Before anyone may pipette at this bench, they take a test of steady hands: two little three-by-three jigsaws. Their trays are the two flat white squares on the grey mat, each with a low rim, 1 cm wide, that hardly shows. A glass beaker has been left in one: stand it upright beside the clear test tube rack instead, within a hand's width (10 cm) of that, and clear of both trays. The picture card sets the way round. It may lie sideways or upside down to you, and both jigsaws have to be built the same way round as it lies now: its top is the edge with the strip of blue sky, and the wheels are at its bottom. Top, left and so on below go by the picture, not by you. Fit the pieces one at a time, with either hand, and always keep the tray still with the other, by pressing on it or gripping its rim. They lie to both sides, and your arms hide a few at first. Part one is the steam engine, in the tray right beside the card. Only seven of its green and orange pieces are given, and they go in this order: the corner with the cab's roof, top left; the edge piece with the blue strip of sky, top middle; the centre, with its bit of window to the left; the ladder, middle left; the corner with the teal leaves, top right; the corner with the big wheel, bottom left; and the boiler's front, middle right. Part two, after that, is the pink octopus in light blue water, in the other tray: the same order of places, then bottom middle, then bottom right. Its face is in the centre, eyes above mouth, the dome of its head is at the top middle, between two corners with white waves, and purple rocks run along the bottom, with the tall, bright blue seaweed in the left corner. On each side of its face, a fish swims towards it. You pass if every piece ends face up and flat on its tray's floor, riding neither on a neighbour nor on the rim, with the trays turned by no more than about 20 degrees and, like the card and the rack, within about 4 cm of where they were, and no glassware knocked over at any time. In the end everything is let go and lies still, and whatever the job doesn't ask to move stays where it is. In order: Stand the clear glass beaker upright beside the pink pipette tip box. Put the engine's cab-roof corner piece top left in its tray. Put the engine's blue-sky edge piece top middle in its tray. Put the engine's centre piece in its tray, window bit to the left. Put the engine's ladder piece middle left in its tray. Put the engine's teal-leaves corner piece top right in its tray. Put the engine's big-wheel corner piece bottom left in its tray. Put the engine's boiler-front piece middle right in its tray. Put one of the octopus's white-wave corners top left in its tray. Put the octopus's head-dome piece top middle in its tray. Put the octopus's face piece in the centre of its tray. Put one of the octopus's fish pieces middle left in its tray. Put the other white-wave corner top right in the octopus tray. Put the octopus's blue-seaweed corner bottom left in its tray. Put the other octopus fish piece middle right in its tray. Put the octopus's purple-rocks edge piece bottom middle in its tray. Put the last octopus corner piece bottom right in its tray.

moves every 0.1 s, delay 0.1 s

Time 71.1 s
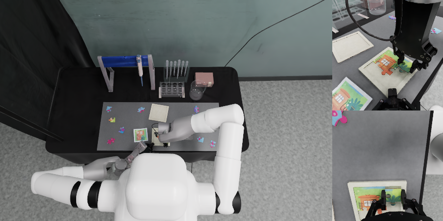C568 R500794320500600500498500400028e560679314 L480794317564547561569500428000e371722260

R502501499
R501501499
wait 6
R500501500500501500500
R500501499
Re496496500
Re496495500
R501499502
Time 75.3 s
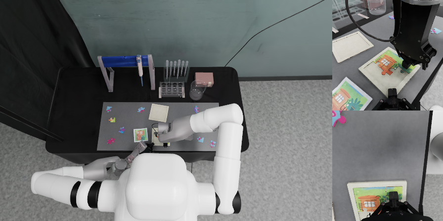C568 R500795320500600500497500400000e559678314 L480794317564547561569500428000e371722260

R500504499
R500503500
R501502500500498500500
R501502500500496500500
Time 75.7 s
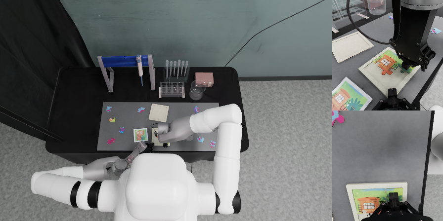C568 R500796321500600501498501400000e559679314 L480794317564547561569500428000e371722260

R501502500499501500500
R501501500500507499500
R501501500500503499500
R500501500499497500500
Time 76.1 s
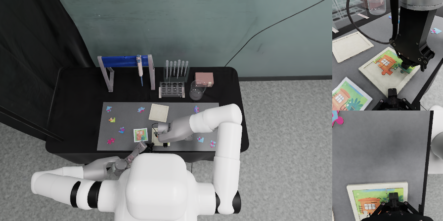C568 R500796321500600501495501400000e559679314 L480794317564547561569500428000e371722260

hold
hold
hold
hold
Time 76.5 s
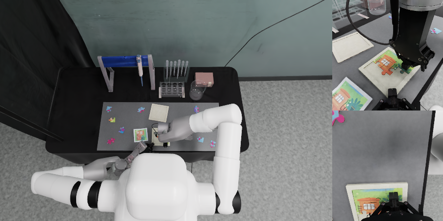C568 R500796321500600500498500400000e559679314 L480794317564547561569500428000e371722260

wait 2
R500497500
R500494500
R500493499500500500540
R499493499500500500540
R499494500500500500532
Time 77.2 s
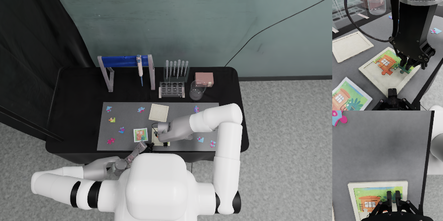C568 R500794321501600500498500400018e559678314 L480794317564547561569500428000e371722260

R500496500500500501512
R500498499
hold
hold
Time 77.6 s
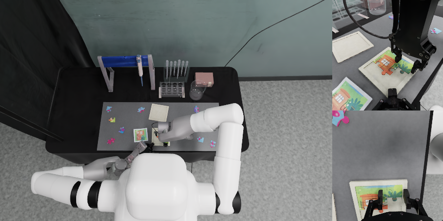C568 R500793321500600500498500400039e560677314 L480794317564547561569500428000e371722260

hold
R500493499501508501500 L496491502499500502500
R500488499503515503500 L492481504499501505500
R500487497504530508461 L474475516497505514500
R502489494505543512461e535506492 L460472527494509523500
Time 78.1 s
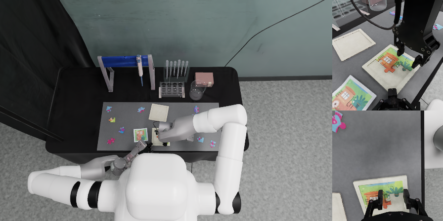C568 R500790322497600504481504402033e565678313 L476792317561555558568503426000e369718261

R504492494503549514473e538508490 L450476537494512527540
R507494494502547514493 L451483539493513526540
R505496494500547517500 L448489540492514526532
R504498491498546519500 L448490541491515525513
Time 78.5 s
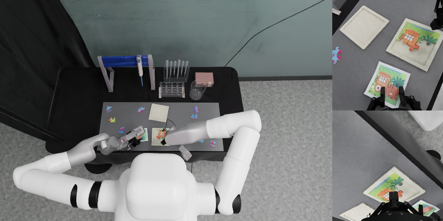C568 R500786321483597518422498437000e579682308 L456788327542583538549515414032e364706266

R504500492496545520500 L449490542490516523500
R503501491495544521500 L450492540489517522500
R503502492493543523500 L448494538486519522500
R503502491491542525500e532539467 L447494538484519522500
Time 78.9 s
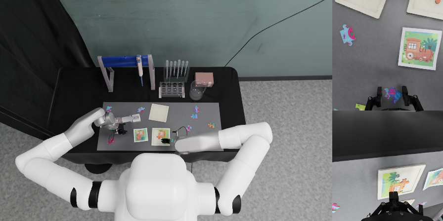C568 R501785320471590532405469498000e593694299 L434788341517598514521510403040e368701279

R504503492490542526500e531539461 L454500536490513515500
R504503491488541528500 L462507531496507507500
R504504491486539529500 L477514514498503502500
R505503492486538529500 L491514506
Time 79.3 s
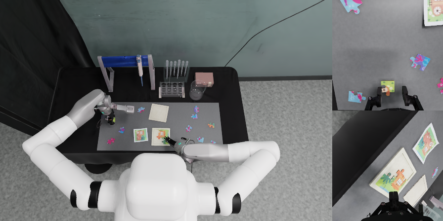C568 R501784319458580543441440553000e604708284 L417789354500600500506500400040e374697291

R505503492485536531500 L501509500
R505504492483535532500 L503504499
R507505493481533533500 L503500499e501492504
R506505494481532534500 L503500499e501491504
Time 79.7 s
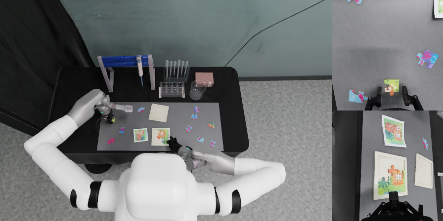C568 R502784317447566553507441581000e610717266 L415792355500600499507499400040e375698292

R508507495480530534500 L502498501
R506508494479528535500 L504499500
R508511495482522530500 L503500499
R507514494485517524500
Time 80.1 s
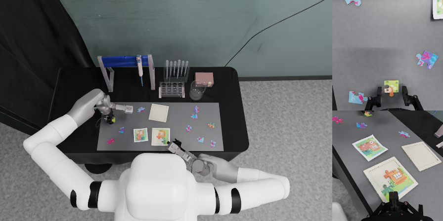C568 R502784316439551561562483577000e612719255 L416792355500600500505500400040e375696293

R506517495492509512500
R504518496498502503500
R501511497 Le501494503
R500505498 Le501494503
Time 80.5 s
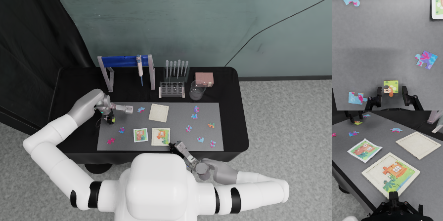C568 R505789315438546564571499570000e612720252 L416792354500600500505500400040e375696293

R499501498
R499501498
R499501498
R499501498
hold
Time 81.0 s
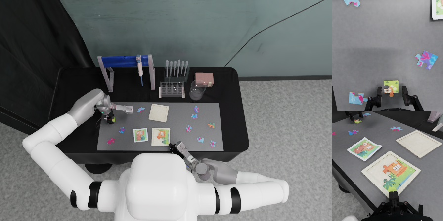C568 R505790315438546563571500570000e612721252 L416792354500600500505500400040e375695294

hold
hold
hold
R499504501 L499506501500500500495
R498508503 L499511501500500500495
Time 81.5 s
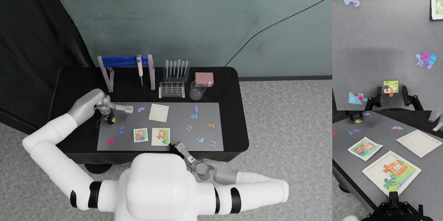C568 R504790315438546563571500570000e612721252 L416792355500600500505500400039e375694294

R497509503 L498511499
R498507503 L499508498
R498504503 L499505499
R499503503 L499504499
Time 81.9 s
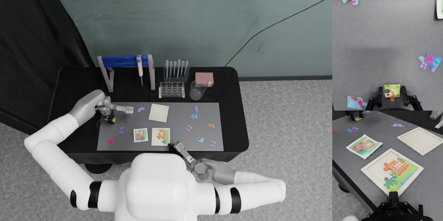C568 R504793315438547563571500570000e610723252 L416795355500600500504500400036e376696294

R499503502 L499503499500499501486
R501504501 L499502499500499501486
R502503501 L500501499500500500490
R502503501 L500500499500500500494
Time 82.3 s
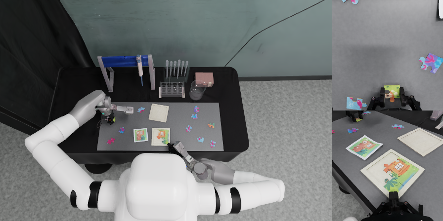C568 R503793316437546563571500570000e610724252 L416796355500600500505500400028e376696294

R502503500 L499500499500500500494e500495502
R502503500 L499500499500500500494e501495502
R502503500 L498500500499500501504
R502503500
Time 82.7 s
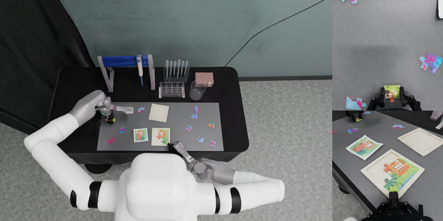C568 R503793316437546563571500570000e610724252 L416796355500600500505500400028e376695295

R502503500
R502503500
R502503500
R502502500
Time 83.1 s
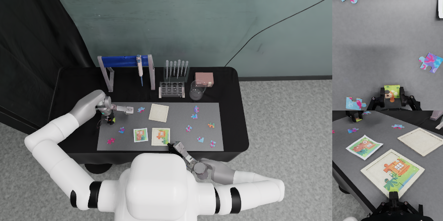C568 R503793316437546563571500570000e610724252 L416796355499600500505500400028e376695295

R502502500
R502503500
R502503500
R502502500
R502502500
R501502500 L504491499500502500500
R500501500 L508482498500504500500
L518480496501523499500
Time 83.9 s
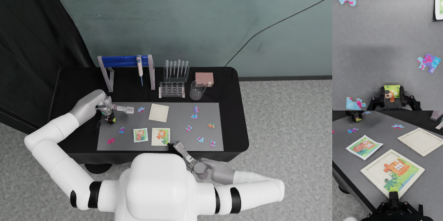C568 R503793316437546563571500570000e610724253 L417794354499600499503499400028e377694296

L526483494501540499500
L530490491500547500500
L532496493500548501500
L531499492500547501500
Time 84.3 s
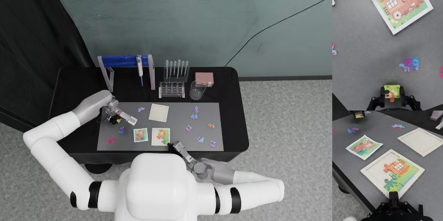C568 R503793316438546563571500570000e610724253 L427789352500600500449500414028e378690298

L532499492500547500500
L531499493500547500500e516488517
L532499493500548500500e519488518
L530498493500548501500
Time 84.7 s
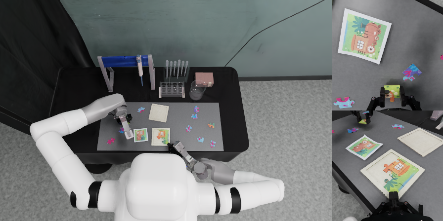C568 R503793316438546563571500570000e610724253 L440789348500600500406500466028e384687304

L531499493500547500500
L532499493500547500500
L531499492500547500500
L532499492500547500500
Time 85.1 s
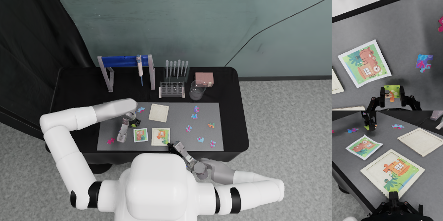C568 R503793316438546563571500570000e610724253 L452789345500600500406500535028e392685310

L533499492500547500500
L533499491500547500500
L533500491500547500500
L535500490499548500500e538472517
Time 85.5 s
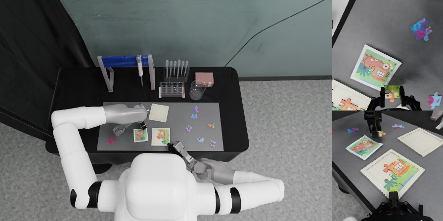C568 R503793316438546563571500570000e610724253 L464789342500600501448499586028e401687314

L535499489499553501500e551455519
L535502492501540502500e551468516
L534506492501521503500e545489512
L524511495501506501500
